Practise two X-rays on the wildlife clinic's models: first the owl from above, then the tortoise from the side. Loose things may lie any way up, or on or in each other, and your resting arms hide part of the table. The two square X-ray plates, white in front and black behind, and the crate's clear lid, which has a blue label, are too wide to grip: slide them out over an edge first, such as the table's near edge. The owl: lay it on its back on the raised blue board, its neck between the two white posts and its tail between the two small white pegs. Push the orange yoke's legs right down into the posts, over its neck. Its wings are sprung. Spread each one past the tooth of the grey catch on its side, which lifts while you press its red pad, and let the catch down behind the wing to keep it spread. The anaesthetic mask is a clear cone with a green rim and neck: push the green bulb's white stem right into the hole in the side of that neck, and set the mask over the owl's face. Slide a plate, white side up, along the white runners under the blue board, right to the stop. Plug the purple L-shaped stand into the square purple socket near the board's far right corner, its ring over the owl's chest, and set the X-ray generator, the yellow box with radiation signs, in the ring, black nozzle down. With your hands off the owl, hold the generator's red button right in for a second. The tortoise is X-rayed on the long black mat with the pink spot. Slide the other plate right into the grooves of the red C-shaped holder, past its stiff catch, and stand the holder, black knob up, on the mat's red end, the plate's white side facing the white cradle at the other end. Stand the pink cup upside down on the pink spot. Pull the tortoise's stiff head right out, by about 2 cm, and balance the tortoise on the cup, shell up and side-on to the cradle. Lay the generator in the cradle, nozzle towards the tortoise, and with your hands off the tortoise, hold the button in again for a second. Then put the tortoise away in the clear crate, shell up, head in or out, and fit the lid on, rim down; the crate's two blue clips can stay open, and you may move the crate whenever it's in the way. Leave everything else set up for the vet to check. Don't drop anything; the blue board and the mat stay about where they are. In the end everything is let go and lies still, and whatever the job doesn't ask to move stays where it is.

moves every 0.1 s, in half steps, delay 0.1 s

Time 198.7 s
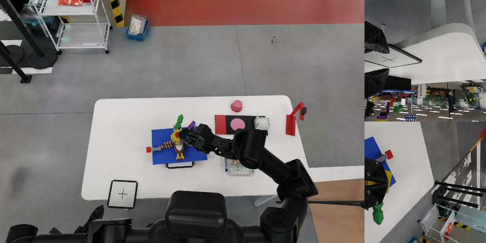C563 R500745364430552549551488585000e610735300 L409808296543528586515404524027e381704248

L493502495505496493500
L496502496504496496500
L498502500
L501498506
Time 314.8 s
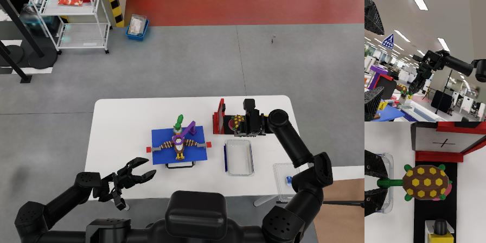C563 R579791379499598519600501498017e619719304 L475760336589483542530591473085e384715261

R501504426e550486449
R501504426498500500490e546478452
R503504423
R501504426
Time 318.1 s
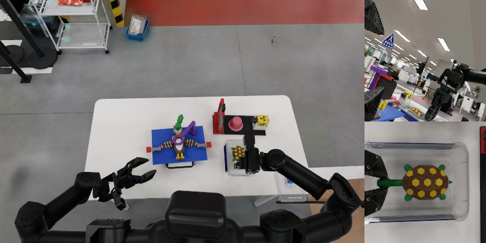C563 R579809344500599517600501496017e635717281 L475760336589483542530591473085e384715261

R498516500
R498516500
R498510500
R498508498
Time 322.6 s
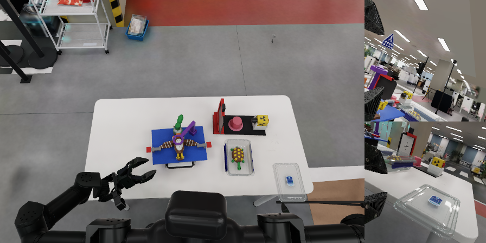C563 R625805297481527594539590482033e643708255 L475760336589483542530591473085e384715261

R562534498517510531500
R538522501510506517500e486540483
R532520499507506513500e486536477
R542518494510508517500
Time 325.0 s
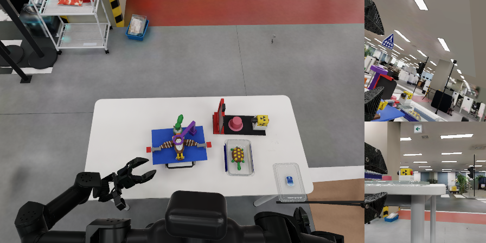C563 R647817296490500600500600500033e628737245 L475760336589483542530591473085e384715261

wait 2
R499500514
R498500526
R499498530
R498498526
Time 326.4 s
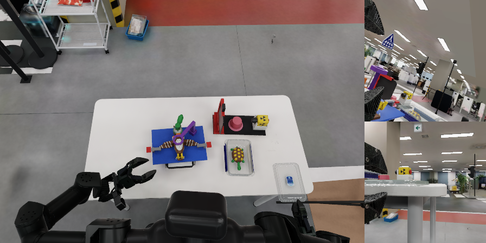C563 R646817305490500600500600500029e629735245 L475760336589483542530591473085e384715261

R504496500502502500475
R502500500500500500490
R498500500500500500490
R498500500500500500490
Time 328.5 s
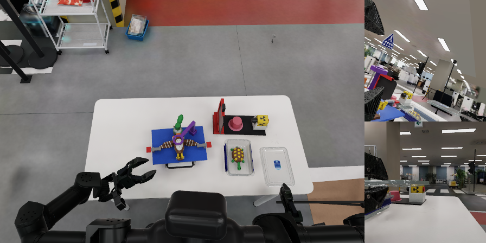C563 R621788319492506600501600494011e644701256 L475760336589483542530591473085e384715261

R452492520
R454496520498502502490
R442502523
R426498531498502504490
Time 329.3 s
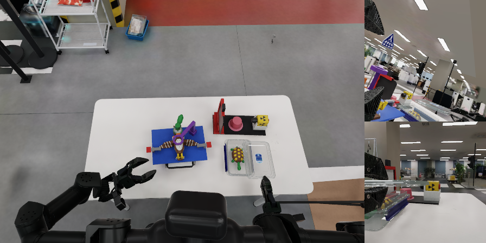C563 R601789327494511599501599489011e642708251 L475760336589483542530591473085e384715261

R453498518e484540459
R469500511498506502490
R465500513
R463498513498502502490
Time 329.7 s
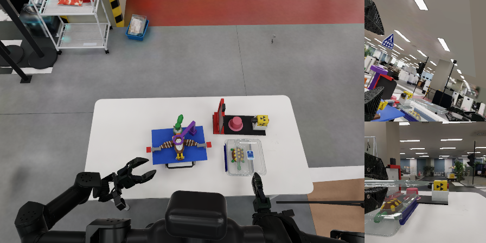C563 R590789332495512599501599488011e639717244 L475760336589483542530591473085e384715261

R471500511
R477498510
R481498508
R482498506498500502490
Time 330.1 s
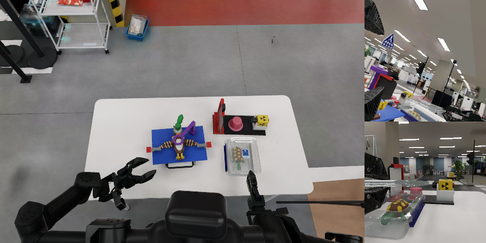C563 R585789334495513599500599487011e637722243 L475760336589483542530591473085e384715261

R482500506
R482498506
R484498505
R490498503
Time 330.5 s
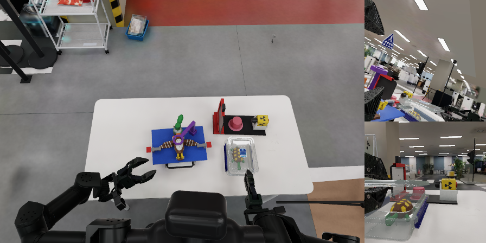C563 R582789335495514599500599486011e636724242 L475760336589483542530591473085e384715261

R494498503
hold
hold
hold
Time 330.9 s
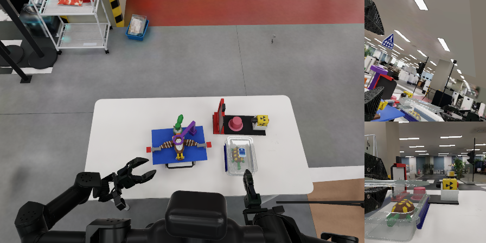C563 R581789336495514599500599486011e635726242 L475760336589483542530591473085e384715261

hold
R498512504
R501524508498502498490
R501526508
R501520506
R500518502
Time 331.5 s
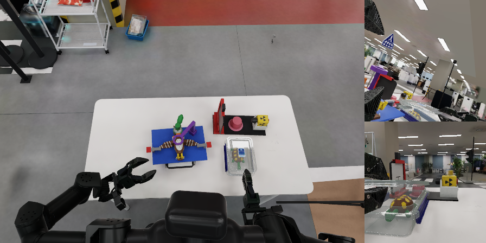C563 R581793337496515599500599485011e634728242 L475760336589483542530591473085e384715261

R500518500
R504510500
R508506501
R504504500
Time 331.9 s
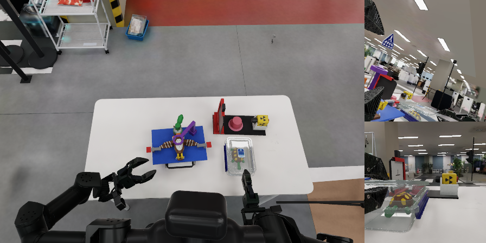C563 R581795337496515599500599485011e633730242 L475760336589483542530591473085e384715261

R498504498
R492504497
R488504495
R495506494
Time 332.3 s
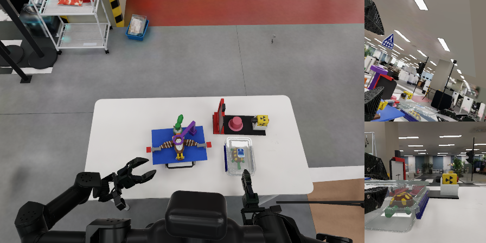C563 R580795337496514599500599486011e632730242 L475760336589483542530591473085e384715261

R501508494
R505508493500500500490
R507508493
R506508495500500500514
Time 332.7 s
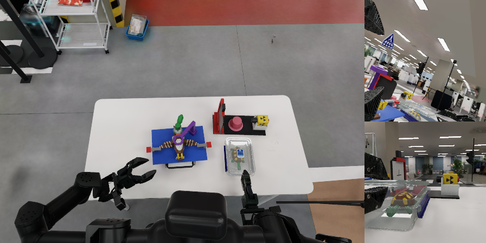C563 R580795337496514599500599486011e632731241 L475760336589483542530591473085e384715261

R504506496500500500505
R504504498
R502504498
hold
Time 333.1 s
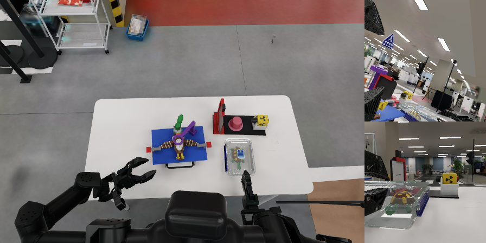C563 R581796336496513599500599487016e632730241 L475760336589483542530591473085e384715261

hold
R501504492
R501506484
R500508482
R498510482
R498512482
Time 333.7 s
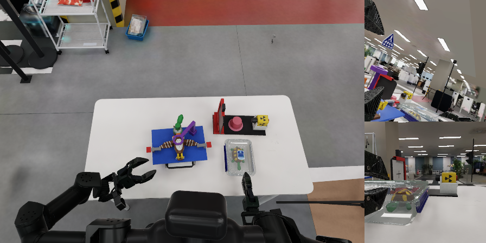C563 R581797334496514599500599486015e632730240 L475760336589483542530591473085e384715261

R496512482
R498502476492500501500
R497494468484500501500
R496486480474498500485
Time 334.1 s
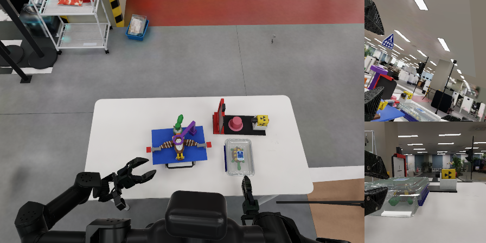C563 R581799330497516599500599484015e632730239 L475760336589483542530591473085e384715261

R498482496464498501485
R498476520472498501490
R497478534480498502500e516472525
R499492538490500501500e505494512
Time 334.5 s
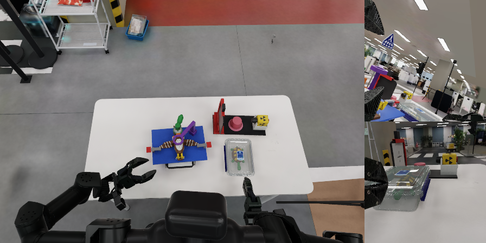C563 R581797329496539592499592461000e638721244 L475760336589483542530591473085e384715261

R501498536
R500508524
R499508514
R499510506
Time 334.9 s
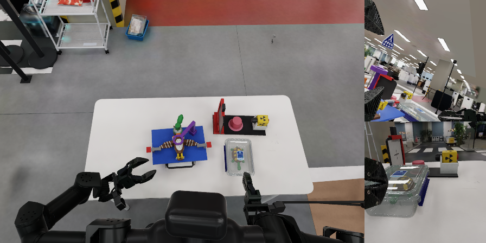C563 R581797335496541591499591459000e638721246 L475760336589483542530591473085e384715261

R498512504
R500492496
R501474484
R499452466
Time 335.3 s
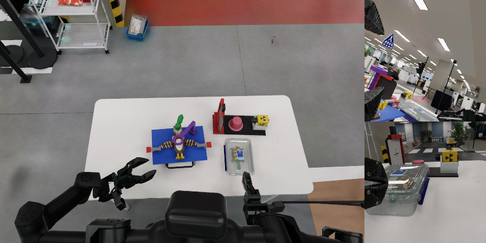C563 R581797335496541591499591459000e638721246 L475760336589483542530591473085e384715261

R498442452
R497444442
R497446442
R497470464e508472497
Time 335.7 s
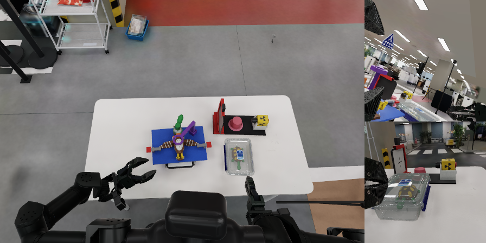C563 R581786326496540591499591460000e641713246 L475760336589483542530591473085e384715261

R497492486e501492494
hold
hold
hold
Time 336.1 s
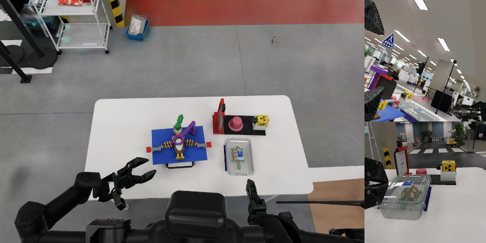C563 R581784323496541591499591459000e642710246 L475760336589483542530591473085e384715261

hold
R498498500502500500540
R498498500502500500540
R500502500500500500540
R502500502500500500535
R500498502500500500523
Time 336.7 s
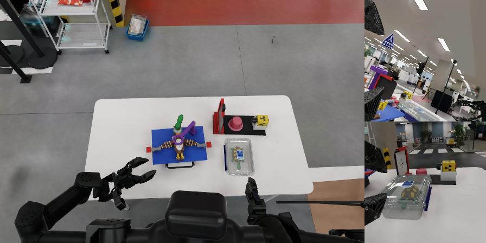C563 R581784322496541591499591459037e641711246 L475760336589483542530591473085e384715261

R500498500500500500513
R500500500500500500505
hold
hold
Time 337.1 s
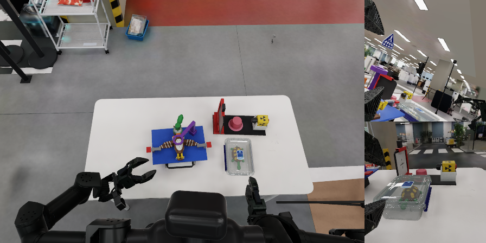C563 R581784323496541591499591459059e642710246 L475760336589483542530591473085e384715261

hold
hold
hold
hold
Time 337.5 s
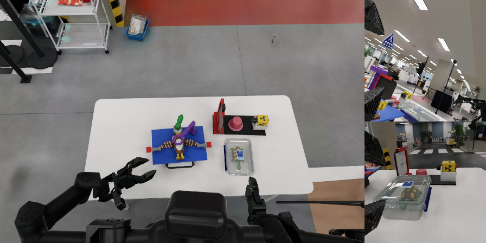C563 R581784323496541591499591459060e642710246 L475760336589483542530591473085e384715261

hold
hold
hold
hold
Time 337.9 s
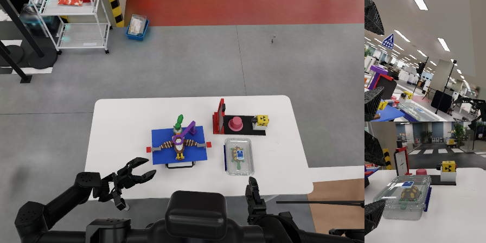C563 R581783323496541591499591459060e642710246 L475760336589483542530591473085e384715261

hold
hold
hold
hold
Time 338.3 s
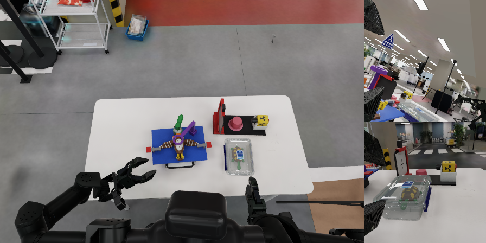C563 R581783323496541591499591459060e642710246 L475760336589483542530591473085e384715261

done
